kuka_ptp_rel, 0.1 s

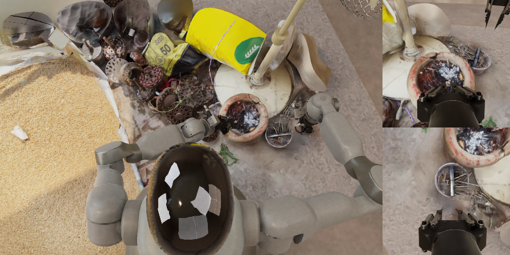R joints -8 23 -43 81 -16 -11 -69, 432 -489 223, 1 -10 -99, 100 9 0, 34. L joints 24 -74 46 -73 -39 23 1, 475 -188 170, 38 -66 -65, -87 -50 1, 12. Camera -4 -2 1552, 31 2 -95, 5 -100 0

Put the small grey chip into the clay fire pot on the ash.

R: GRIP(34.9)
L: PTP_REL {A1 -0.53, A2 -2.50, A3 0.30, A4 4.05, A5 0.29, A6 -1.32, A7 0.87}
L: GRIP(8.7)
